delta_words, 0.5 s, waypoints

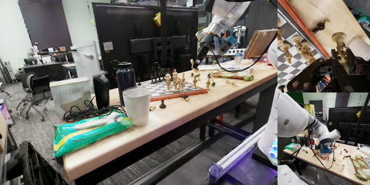R 268 114 666, -56 78 -29, -18 -45 -87, 25. Camera 273, -3 31 95, 100 9 0

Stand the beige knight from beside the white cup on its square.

R right 6 down 21 away 35 tipaway 19 ccw 17 tipleft 12 close 25
